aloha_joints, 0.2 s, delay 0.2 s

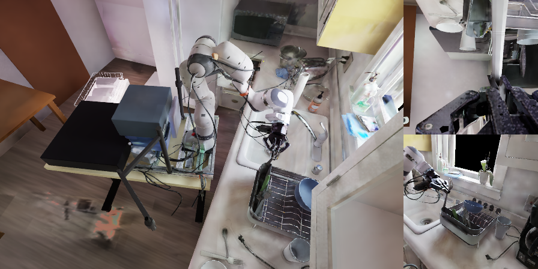R joints 1 -17 -7 -147 -71 100 129, 362 -269 283, -16 -91 -39, 99 -16 -3, 11. Camera 93 -809 1097, -8 61 -79, 99 13 0
[0.020, -0.299, -0.115, -2.558, -1.242, 1.738, 2.246, 0.12]

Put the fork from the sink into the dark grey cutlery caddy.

[-0.002, -0.117, -0.114, -2.539, -1.290, 1.722, 2.455, 0.00]
